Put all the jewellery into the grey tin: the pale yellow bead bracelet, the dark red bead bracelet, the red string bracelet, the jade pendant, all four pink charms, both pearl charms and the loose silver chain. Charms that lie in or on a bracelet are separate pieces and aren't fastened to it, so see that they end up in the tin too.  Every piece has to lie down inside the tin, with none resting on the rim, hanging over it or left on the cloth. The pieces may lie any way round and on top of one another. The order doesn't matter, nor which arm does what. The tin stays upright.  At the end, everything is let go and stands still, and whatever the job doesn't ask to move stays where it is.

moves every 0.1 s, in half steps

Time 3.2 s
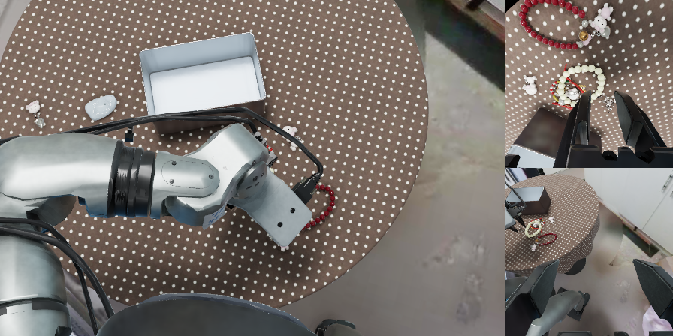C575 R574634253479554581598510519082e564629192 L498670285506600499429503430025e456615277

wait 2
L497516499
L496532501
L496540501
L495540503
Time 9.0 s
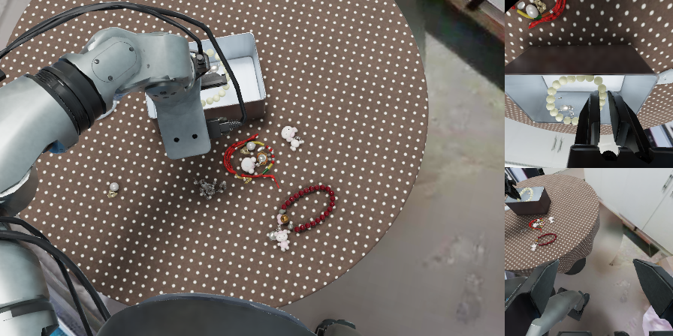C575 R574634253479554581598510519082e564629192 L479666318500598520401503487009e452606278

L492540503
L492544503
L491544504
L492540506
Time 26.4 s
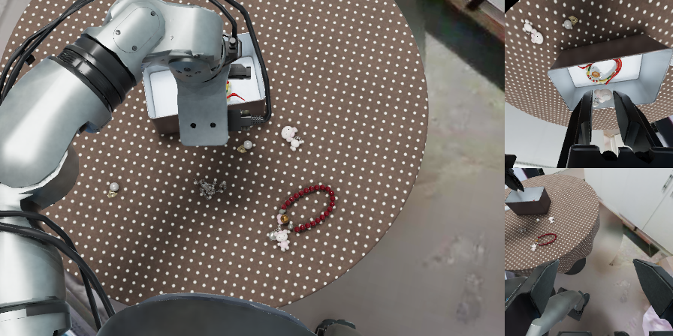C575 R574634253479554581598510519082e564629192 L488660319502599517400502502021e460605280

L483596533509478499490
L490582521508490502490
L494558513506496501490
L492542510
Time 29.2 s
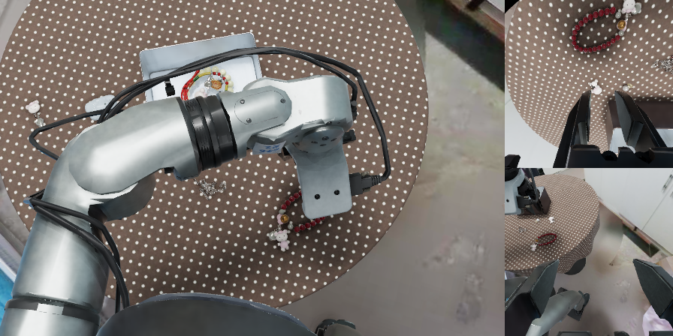C575 R574634253479554581598510519082e564629192 L518662294502600501401502484025e475611278

L578532441488482493500e564508481
L557542459491484494500e553510479
L526544485496488498500
L514538496499492498500
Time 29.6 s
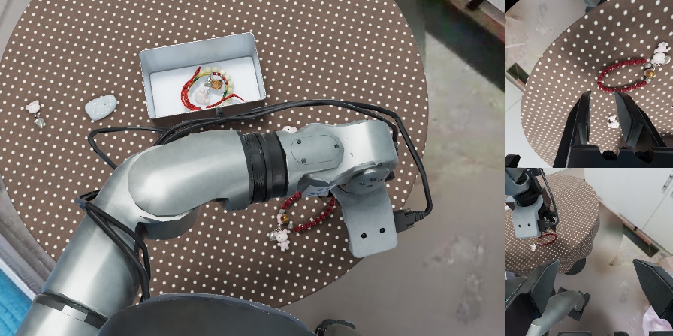C575 R574634253479554581598510519082e564629192 L528670286504600495403503478025e484614275

L504518507
L504502509
L503494508
L503492508
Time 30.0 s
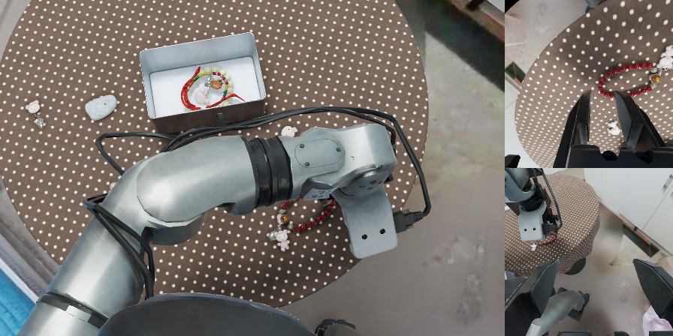C575 R574634253479554581598510519082e564629192 L528672285504600495403503476025e485615274

L501492509
L501492509
L502492506
L502494503
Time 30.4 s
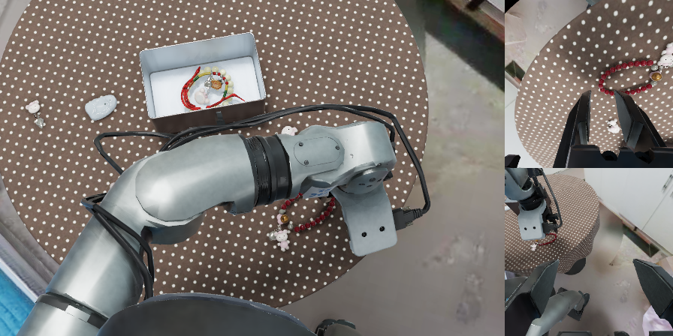C575 R574634253479554581598510519082e564629192 L528672286504600496403503476025e485615274

L501496502
hold
hold
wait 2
L498512501500506500500
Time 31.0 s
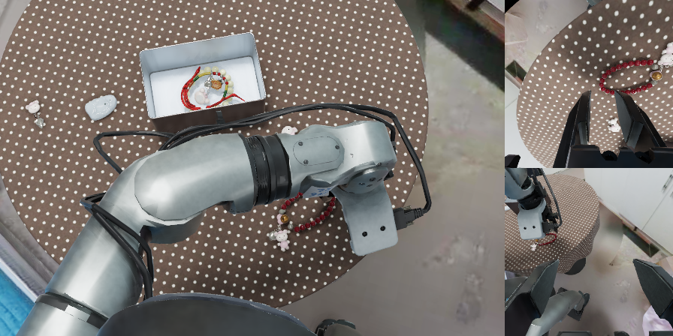C575 R574634253479554581598510519082e564629192 L528672286505600496403504476025e485615274

L496526501500512500500
L496534501500512500500
L494536499501506502500
L497530499
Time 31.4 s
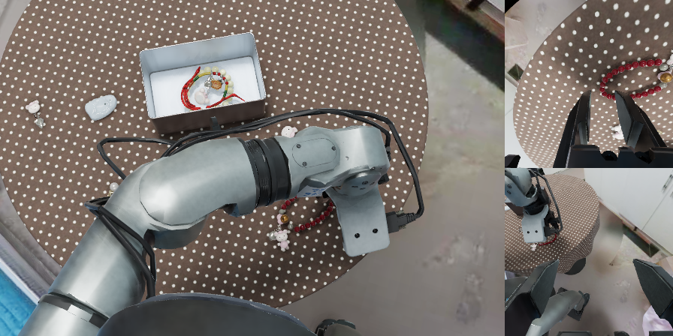C575 R574634253479554581598510519082e564629192 L528676287505600496402504481025e486617273

L497524499
L496516501
L496510498
L496508498
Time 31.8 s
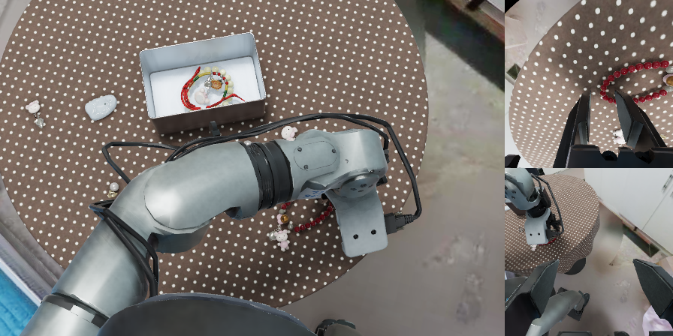C575 R574634253479554581598510519082e564629192 L528678287505600497402504481025e486618272

L496506498
L498506497
L498506497
L496506498
L499504498
hold
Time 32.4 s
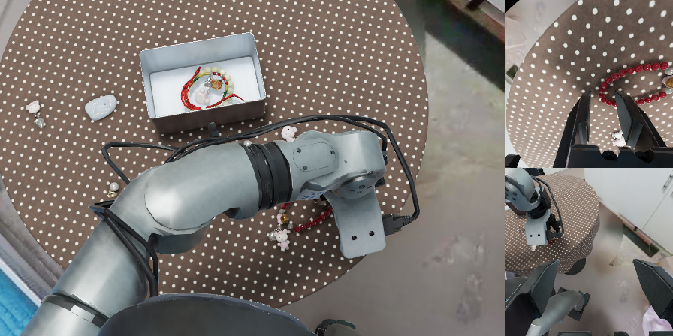C575 R574634253479554581598510519082e564629192 L527679287504600497402504481025e486618272

hold
hold
hold
L500500500500500500475
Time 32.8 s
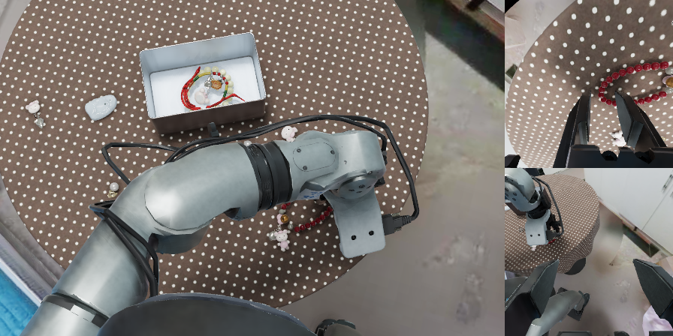C575 R574634253479554581598510519082e564629192 L527679287504600497402504481018e486618272

L500500500500500500475
L500500500500500500489
L500500500500500500493
L500500500500500500493
L500500500500500500493
L500484500
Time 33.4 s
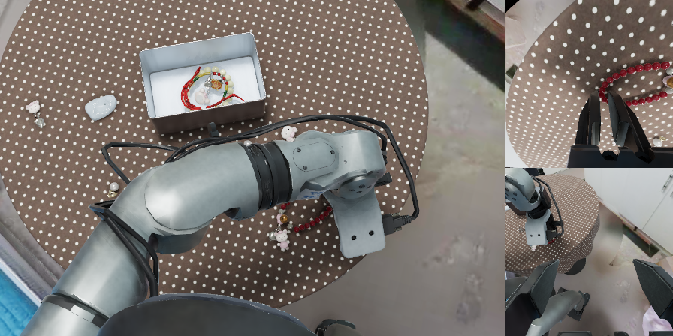C575 R574634253479554581598510519082e564629192 L527679287504600497402504481008e486618273

L500470500
L502446499
L505430497
L506430494
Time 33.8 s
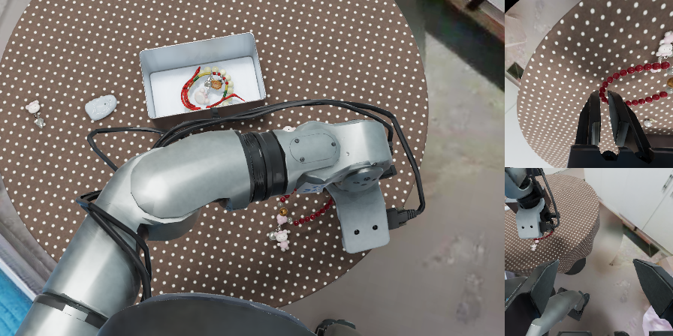C575 R574634253479554581598510519082e564629192 L527670288503600498402503482008e484614275

L506438491
L506462494
L505480497
L503492498
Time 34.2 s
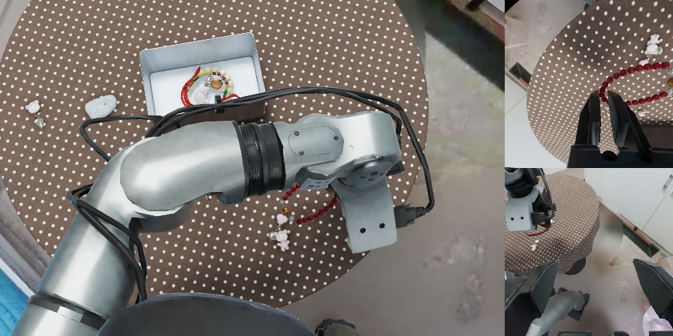C575 R574634253479554581598510519082e564629192 L527665287503600497402503482008e483611276

L504492499
L504492499
L504492499
L503494501
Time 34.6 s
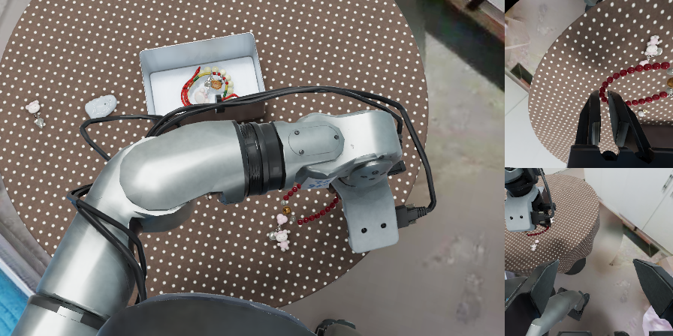C575 R574634253479554581598510519082e564629192 L528664287504600497402503481008e483611276

hold
hold
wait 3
L483492514
L467486529503502501493
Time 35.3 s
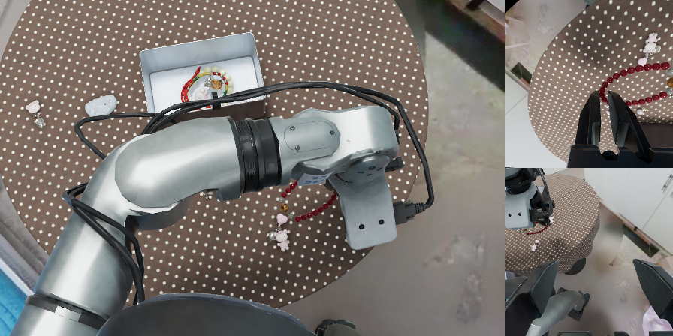C575 R574634253479554581598510519082e564629192 L526663289504600497402504480008e481610277

L438472556508504502493
L422464567513510501493
L408458578517512503493
L406458582519514504493e433456508
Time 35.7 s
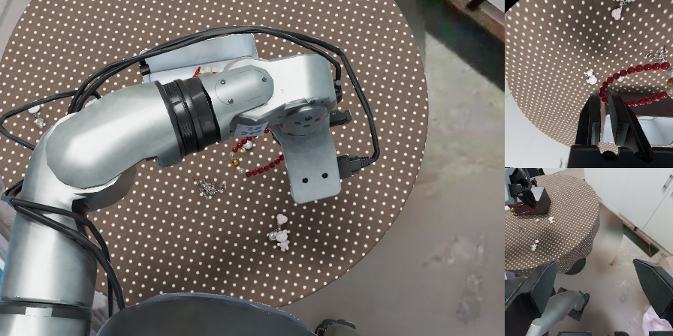C575 R574634253479554581598510519082e564629192 L510656302503600505402504483008e470605280

L405458585522516504493e443458502
L399462587521514506493
L403494582518512505493
L406516582519510507493
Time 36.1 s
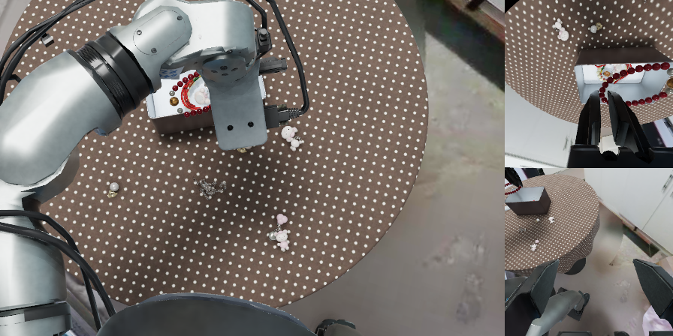C575 R574634253479554581598510519082e564629192 L494651317503598517401505491008e461601280

L438566551512506507493
L465602523504502507493
L482606509
L489588509
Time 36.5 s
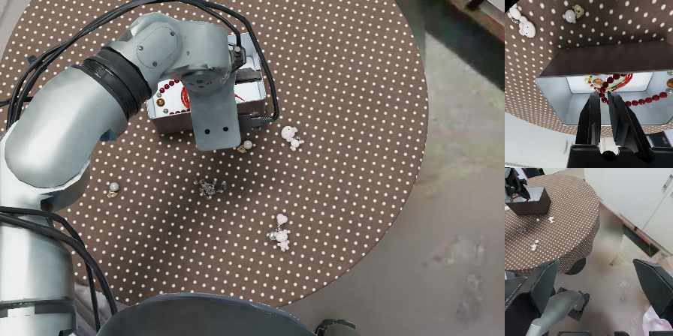C575 R574634253479554581598510519082e564629192 L490667320503598518400504494008e462608280

L485562510505498504493
L484546508505498504493
L486524507
L489514505
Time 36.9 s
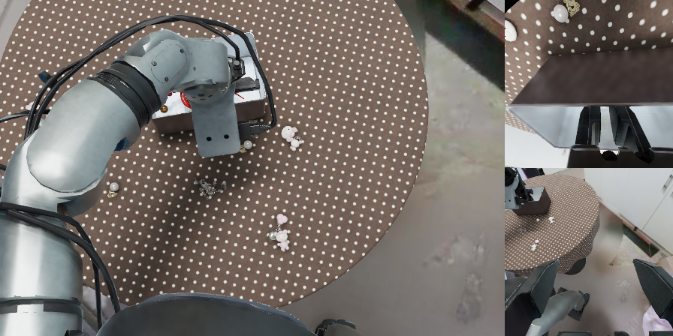C575 R574634253479554581598510519082e564629192 L489674321503598520400505493008e464611279

L489510502501500504514
L488510501499500506510
L489508498499500506507
L489508498
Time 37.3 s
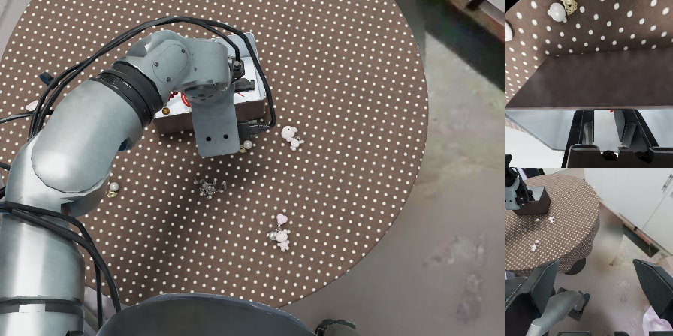C575 R574634253479554581598510519082e564629192 L489674321502598520400504493017e465612279

L493504500
L496502501
L497502499
hold
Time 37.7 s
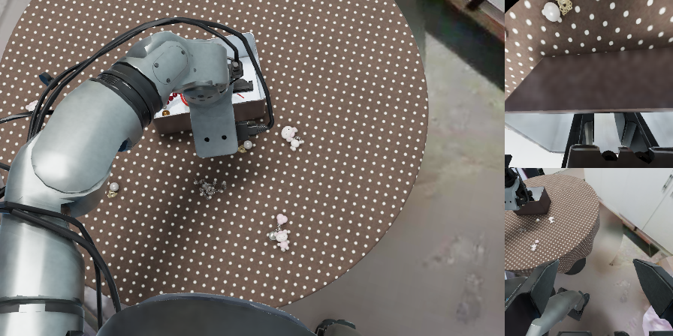C575 R574634253479554581598510519082e564629192 L488675321501598520400503493017e465612279

hold
hold
hold
L500476500
L500452500
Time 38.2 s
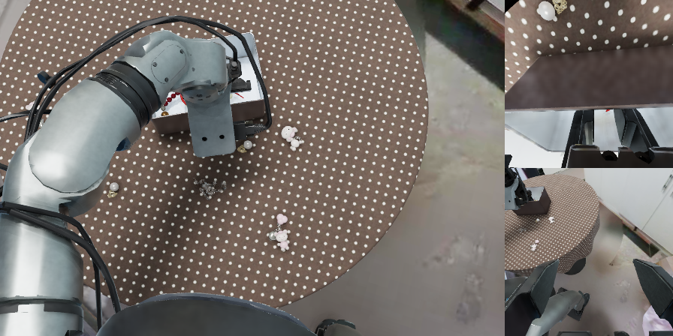C575 R574634253479554581598510519082e564629192 L487673322499598521400500493017e464610279

L506408498
L514378496497502495500
L533394456488504493521
L550422416483506492521
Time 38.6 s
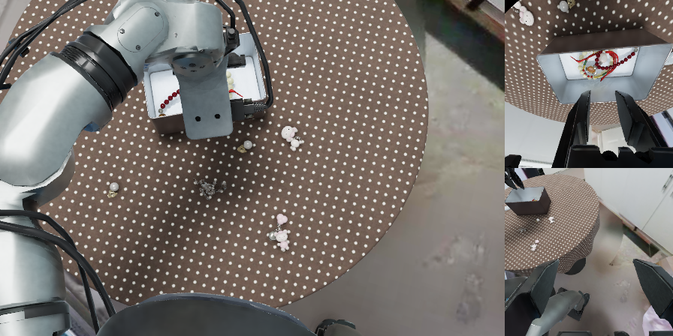C575 R574634253479554581598510519082e564629192 L487656319498598519400500493031e460602280

L566478383478506493512
L575514371478506493500
L574538369478506493500
L568544371478504493500
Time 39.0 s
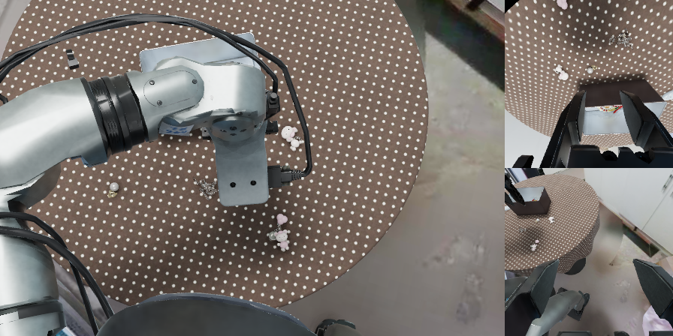C575 R574634253479554581598510519082e564629192 L498659298501600506400501497038e458603279

L563544378481504493500
L557544387484502494500
L547542408488500496500
L539538428493500497500
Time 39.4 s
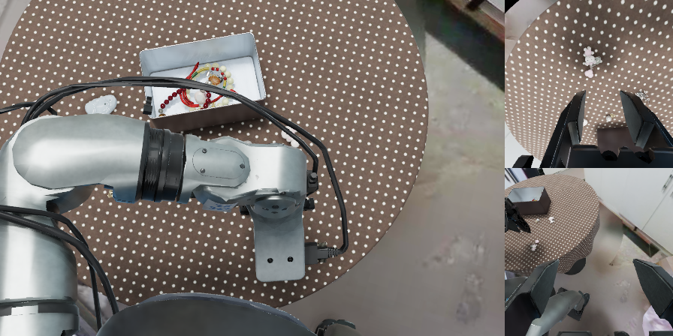C575 R574634253479554581598510519082e564629192 L508667278502600496400502499038e463609280

L526532456
L518528473
L509516489e510502501
L507504496e506494501
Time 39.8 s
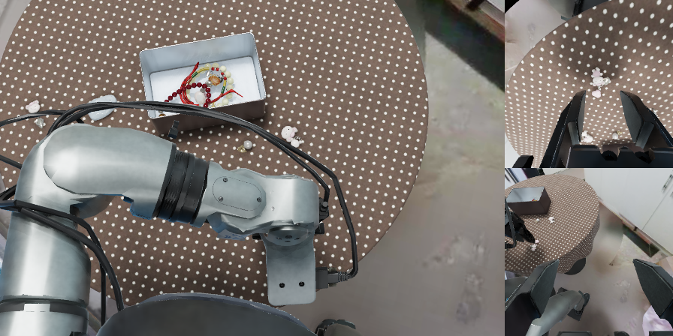C575 R574634253479554581598510519082e564629192 L510672274502600496400502499038e467612279

L503498498
L504498492
L506496494
L506496494
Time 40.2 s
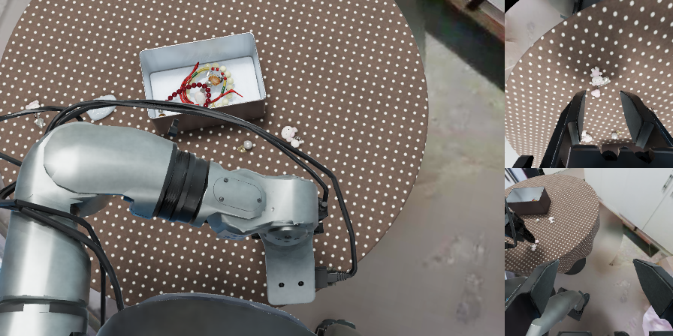C575 R574634253479554581598510519082e564629192 L510672274502600496400502499038e467611279

L507496496
L506496498
L504496499
hold
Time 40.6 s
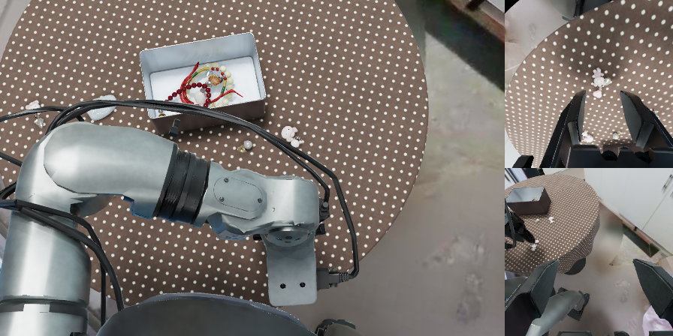C575 R574634253479554581598510519082e564629192 L510672274503600496400503499038e467612279

hold
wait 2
L497514499
L497528499499502498500
L496536501
